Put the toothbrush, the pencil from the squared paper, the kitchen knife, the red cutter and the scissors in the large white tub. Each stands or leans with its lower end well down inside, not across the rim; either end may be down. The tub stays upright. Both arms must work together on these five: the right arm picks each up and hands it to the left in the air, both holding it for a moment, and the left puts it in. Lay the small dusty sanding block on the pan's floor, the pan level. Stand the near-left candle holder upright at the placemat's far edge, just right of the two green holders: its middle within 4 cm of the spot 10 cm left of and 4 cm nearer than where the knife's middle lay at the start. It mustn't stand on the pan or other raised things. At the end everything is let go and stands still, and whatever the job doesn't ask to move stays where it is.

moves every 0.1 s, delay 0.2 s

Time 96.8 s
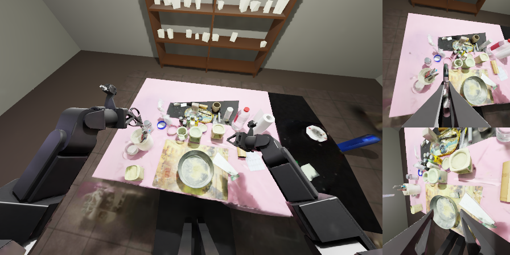C560 R551639308449578537581558489053e602597218 L438597320523578558597486481008e389581227

R503495502504495496500 L473496505497498505493
R504496503503496495500 L476496504497498504493e483478504
R501496502502497497500 L481496504498499504493e484479504
R500495503503497498500 L481498503498500506493
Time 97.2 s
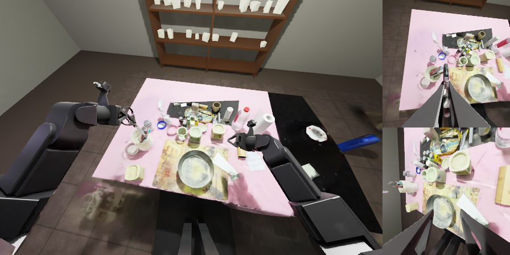C560 R552639308451579536584554495053e604596219 L432596321520581555598487482008e385577228

R502495502502497498500 L486500502498499503493
R503496502502498497500 L486500501498499503493
R502495503502498497500 L485498501498500504493e488482502
R500495502502497498500 L485497502498500504493e487480503
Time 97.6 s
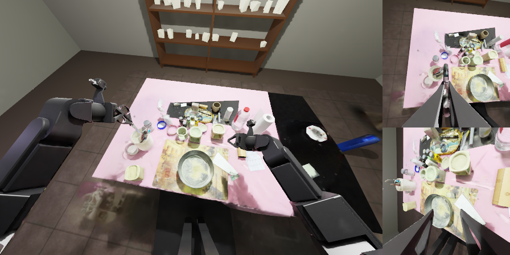C560 R552639308452580536586552499053e605595219 L428596322518583553598490483008e382572229

R501495503502498498500 L487497501499500504493
R502495503 L492499501
R500495503 L494500500
R500495503 L494500499
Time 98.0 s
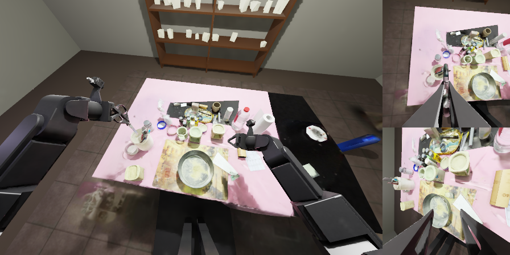C560 R553639308453581536587550501053e605595220 L426595323517584552598491482008e380569230

R501496502 L494500499
R501498501 L494500499
L495500499
L497500499
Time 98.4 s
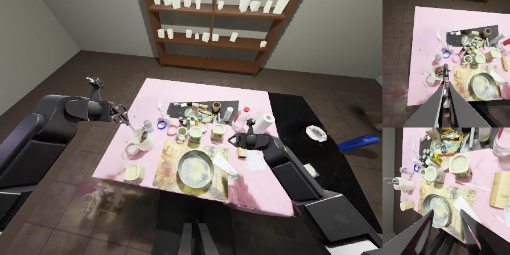C560 R553638309453581537587550502053e606595220 L425595323516584552598492483008e380569230

hold
hold
R501500500502498498500 L494504507498500502493
R503500500503496496500 L489507515496500503493
R504500498502494495500 L482510526495499505493
